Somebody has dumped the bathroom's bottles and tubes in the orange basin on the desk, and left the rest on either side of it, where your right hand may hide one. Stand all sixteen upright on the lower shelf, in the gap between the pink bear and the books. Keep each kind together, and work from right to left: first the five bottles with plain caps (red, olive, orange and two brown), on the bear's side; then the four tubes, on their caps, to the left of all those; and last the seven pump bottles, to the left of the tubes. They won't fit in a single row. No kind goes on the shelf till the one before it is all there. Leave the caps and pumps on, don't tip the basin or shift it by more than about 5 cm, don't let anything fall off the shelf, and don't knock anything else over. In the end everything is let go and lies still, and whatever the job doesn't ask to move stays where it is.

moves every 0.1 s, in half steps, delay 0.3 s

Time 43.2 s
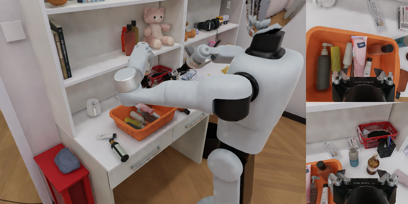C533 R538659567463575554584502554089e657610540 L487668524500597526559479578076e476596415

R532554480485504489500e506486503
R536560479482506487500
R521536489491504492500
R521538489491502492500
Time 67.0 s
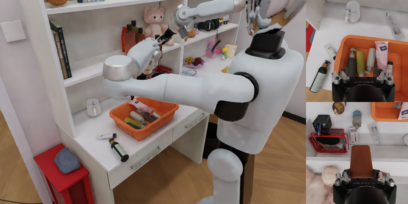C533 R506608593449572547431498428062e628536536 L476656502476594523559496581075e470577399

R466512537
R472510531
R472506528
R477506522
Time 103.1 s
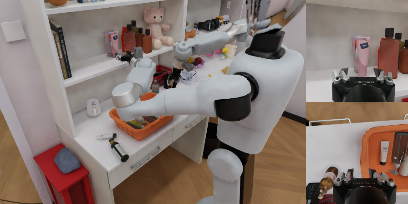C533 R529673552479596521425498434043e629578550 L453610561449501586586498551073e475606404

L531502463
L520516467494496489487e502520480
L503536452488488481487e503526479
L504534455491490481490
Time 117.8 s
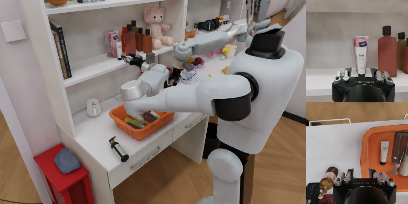C533 R529673552479596521425498434043e629578550 L460615561436492576576499565055e480608416

L529508462494504495500
L518516462490502493520e490510466
L509532446481502488520
L508534434480502487514
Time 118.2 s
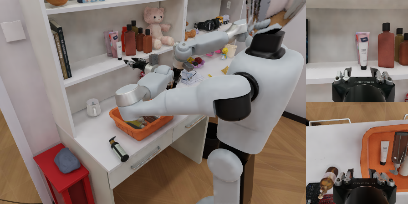C533 R529673552479596521425498434043e629578550 L464617550436500577577501564055e476609407

L509514460488502495500
L510516466487502494500
L502532450481500488500
L496532442480500487500
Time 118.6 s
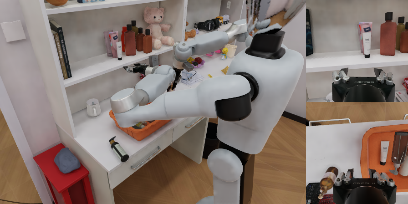C533 R529673552479596521425498434043e629578550 L465624540437515576578504563074e474608399

L502532445478502488500
L499532442478502488500e494502456
L498532446478502488500e495506461
L496536445480500487500
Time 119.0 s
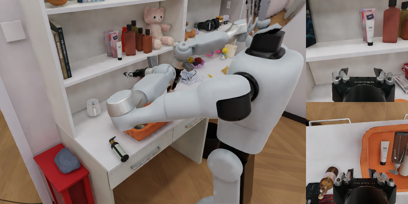C533 R529673552479596521425498434043e629578550 L465632530440532573578506562074e472607392

L495536444480500487500
L493536445478500488500
L495534446478500488500
L493536445478500488500
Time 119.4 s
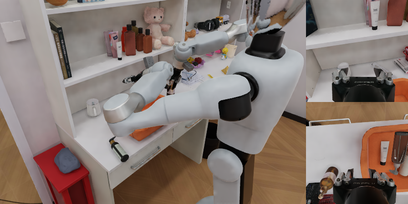C533 R529673552479596521425498434043e629578550 L464641518444550566579509560074e471606385

L490534445480500490500e490458472
L490534445480500487500e489450474
L490536442478500488500
L489538444478500488500
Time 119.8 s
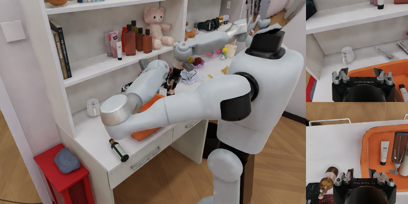C533 R529673552479596521425498434043e629578550 L464649507450565557581511558074e470603379

L487540443478498488500
L486538441477498487500e495454485
L487538443478498488500e494446486
R484508488497500497504 L480534441478498488500
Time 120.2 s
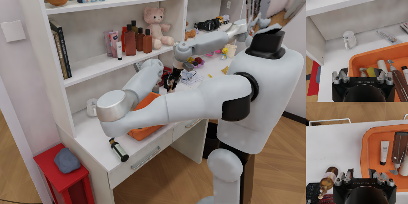C533 R529673552479596521425498434043e629578550 L463657495457578546582512556074e468596374

R468516476494500495500 L487542437477498487500
R460520472494500495500 L486538441478498488500
R458522472494500495500 L489538441478498488500e499418504
R455524470493500493500 L486536438477498487500
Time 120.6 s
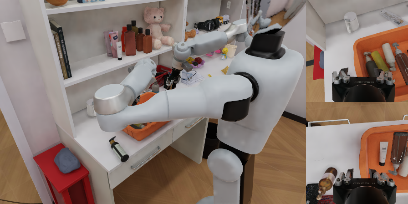C533 R526674549481596518425498434045e625578550 L462666483466588532583513554074e468587372

R455524470493500493500 L482534440477498490500
R461522475495500493500 L482534440477496490500
R468518479497500494500 L486534441477496490500
R472514483496500496500 L482526448480498492500e528400561
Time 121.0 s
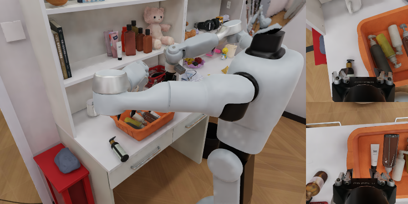C533 R517679542485598513425497434046e613579549 L461674471475595517584512552074e469571375

R484510491 L486514468489498498500e523434543
R487508494 L485510472491498498500
R485508489497500497500 L495516473491500495500
R487508488 L490514475490498496500
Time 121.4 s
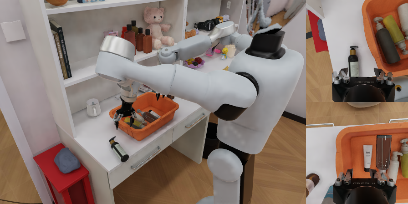C533 R512682539488599511425498434046e604581547 L460679462481598505584514552074e473554384

R488506492 L493510480491498498500e525460547
R493506496e486490495 L491504486e521468536
R493504496499500499500e484488494 L492504488496500499500
R493502499 L497506486494500497500
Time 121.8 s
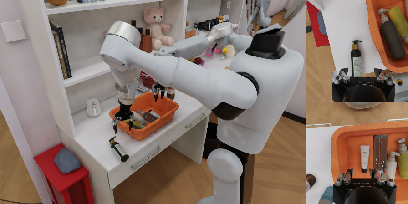C533 R509683537489599510425498434046e601581546 L460682458486599498585513551074e476547391

R491504495499500499500 L495508487494500497500
R491506492 L497508486494500497500e521478536
R494506495 L494504489
R497502497 L494500495
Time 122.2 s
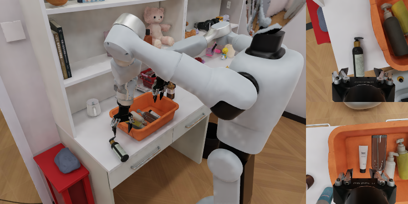C533 R507684536490599509425498434046e598580545 L460684455487599495585513551074e479544396

Le506494508
Le506494508
hold
hold
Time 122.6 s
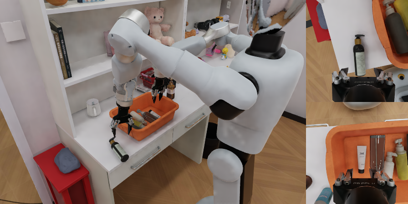C533 R507684535490599509425498434046e597581545 L459684454488599493585514551074e481541400

hold
R499530501499502499500
R494560503
R497564503
R499562504
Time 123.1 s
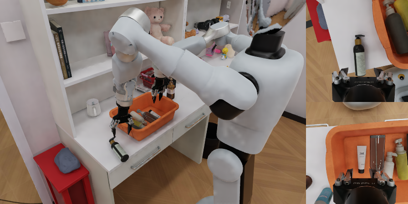C533 R506686535490599508425498434046e596582545 L459684454488599493585514551074e481541401

R495564506
R500564506
R500554506
R497542506
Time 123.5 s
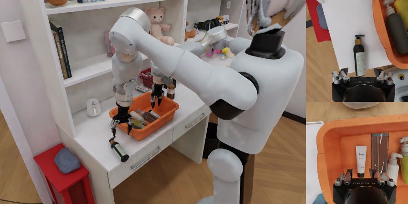C533 R505699536490599508424498434046e593588544 L459684454488599493585514551074e482541401

R499536504
R500530503
R500528503
R500516503499500499463
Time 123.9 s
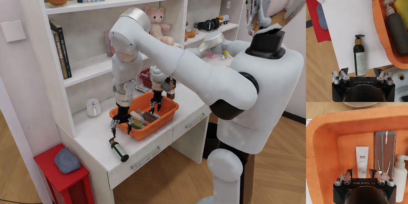C533 R504708536490599508424498435046e591593542 L459684454488599493585514551074e482541401

R500506503499500499463
R500500503500500500473
R500500500500500500478
R499500499500500500478
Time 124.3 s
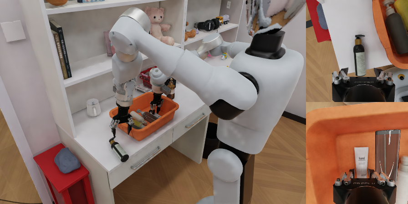C533 R504711537491599507424498435032e590595541 L459684454488599493585514551074e482541401

R500500500500500500478
R500488500e507502504
R500478500
R501456499
R501440499
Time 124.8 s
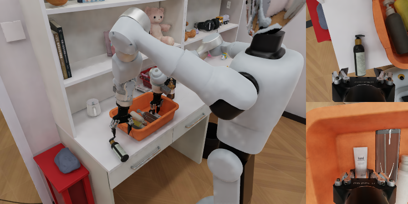C533 R504711537491599507424498435032e590594542 L459684454488599493585514551074e482541401

R497418503
R499408501
R497438503
R496476502
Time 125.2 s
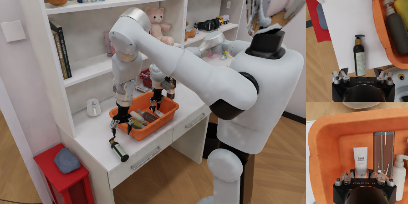C533 R505700536492599507424498435032e592591543 L459684454488599493585514551074e482541401

hold
hold
hold
hold
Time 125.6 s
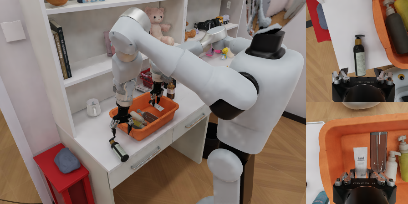C533 R505692536491599507424498435031e595586544 L459684454488599493585514551074e482541401

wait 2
R496490502493508507490
R492478503485516513490
R489466509481524518490
R486462509480526519490
R485460511478526521490
R485462511478526521490
R486464509478526521490
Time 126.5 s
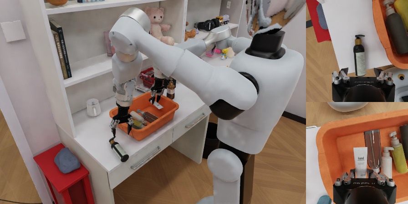C533 R503687537480598497417482448031e602586547 L459684454488599493585514551074e482541401

R486462509478526521490
R486460509478526521490
R486460509478524521490
R486462509478524521490
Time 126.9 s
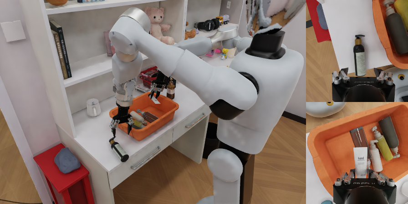C533 R500679539465593486413462469031e613587549 L459684454488599493585514551074e482541401

R488462510478526521490e551524500
R488462510478526521490e550526499
R488462508477526519490
R488462510477526519490
